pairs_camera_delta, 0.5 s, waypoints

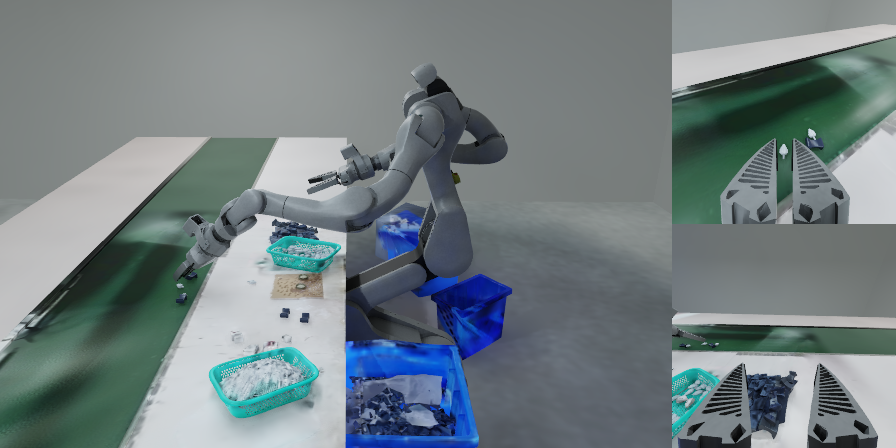R -93 -139 2232, -94 32 12, 0 -35 94, 119. L -466 154 1839, -61 53 59, 52 -30 80, 26. Base. Camera 815, 0 -94 -34

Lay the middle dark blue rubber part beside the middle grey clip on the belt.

R: position x=+0 y=+0 z=+0 grip=-1 | L: position x=+76 y=-14 z=-56 rotation rx=+0.2 ry=-5.2 rz=-0.9 grip=+12
